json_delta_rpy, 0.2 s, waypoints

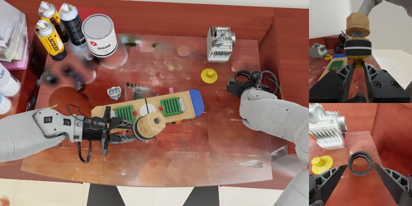R 586 -318 36, 70 -9 -71, -13 -99 0, 81. L 341 51 147, 5 -98 -21, -100 -6 1, 22. Camera 103 -12 972, 38 2 -93, 6 -100 0

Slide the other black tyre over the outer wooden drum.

{"right": {"position": {"x": 10.0, "y": 0.0, "z": -8.7}, "rotation": {"roll": 0.0, "pitch": 0.0, "yaw": 0.1}, "grip": 1.00}, "left": {"rotation": {"roll": 0.0, "pitch": 0.0, "yaw": 0.1}, "grip": 0.00}}
